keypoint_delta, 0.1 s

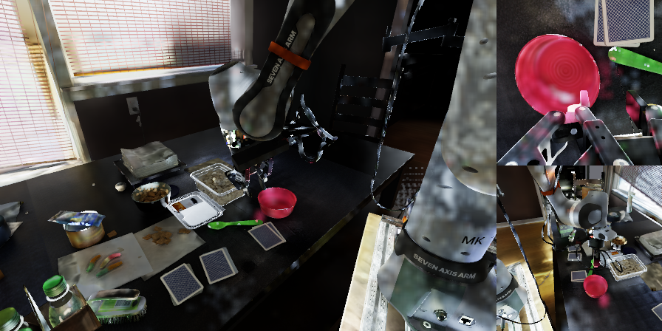R 22 392 606, 23 97 10, -88 25 -41, 42. Camera 493, 0 46 89, 100 0 0

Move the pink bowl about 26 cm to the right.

R500501504505497503497500500
